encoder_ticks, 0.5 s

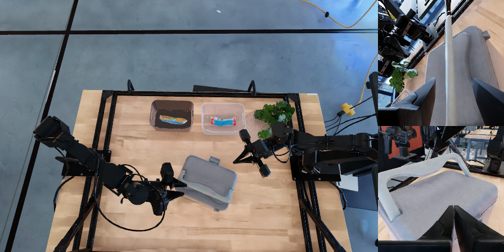R joints -12 59 23 22 -36 -10, -28 -125 203, -41 89 -21, 91 42 0, 0. L joints -32 79 49 1 -34 34, -133 70 218, 7 -91 -40, -66 26 -71, 34. Camera -253 37 1066, 39 2 -92, 2 -100 -1
1909,2724,2306,2293,1637,1936,0,1687,2944,2611,2062,1664,2434,34

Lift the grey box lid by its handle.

1909,2724,2307,2292,1637,1936,0,1751,2993,2574,2169,1714,2473,33
